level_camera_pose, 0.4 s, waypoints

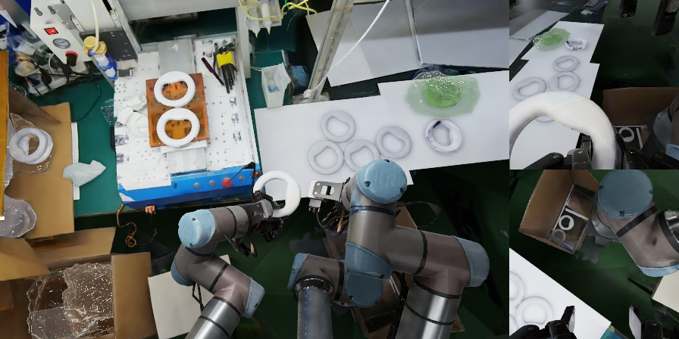R 213 848 136, 0 100 0, -73 0 -68, 60. L 75 932 145, 66 71 23, 32 1 -95, 28. Camera 1220, 0 96 28, 100 0 0
R553712284500600500427500432060 L519733286566571523532501405028

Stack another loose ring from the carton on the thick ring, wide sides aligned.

L546723257559581500498501400000
